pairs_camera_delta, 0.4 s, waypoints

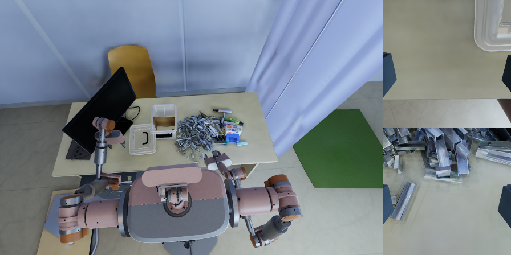R 133 175 1274, -19 -25 95, 97 -22 13, 78. L -475 119 1260, 3 51 86, 100 -6 0, 78. Camera 1261, -2 -50 -87

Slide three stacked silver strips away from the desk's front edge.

R: position x=-102 y=-2 z=-61 rotation rx=-5.2 ry=+0.4 rz=-6.1 | L: position x=+0 y=+0 z=+0
